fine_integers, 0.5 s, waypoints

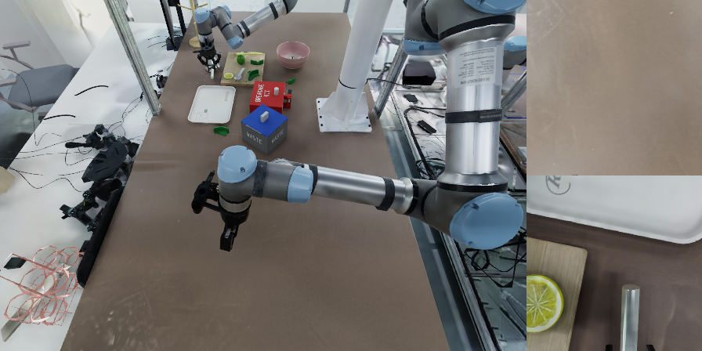R 730 -334 55, 0 0 -100, 99 16 -1, 32. L 475 804 275, 11 5 -99, -21 -97 -7, 87. Camera 377 1125 1005, 2 -58 -81, -100 -3 0
73010,-33382,5505,-20322,-23954,103,3195,47482,80436,27547,-30584,3331,-1657,8709

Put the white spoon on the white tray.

63269,-36864,12419,-23153,-21244,81,3201,47482,80436,27548,-30584,3331,-1658,8711
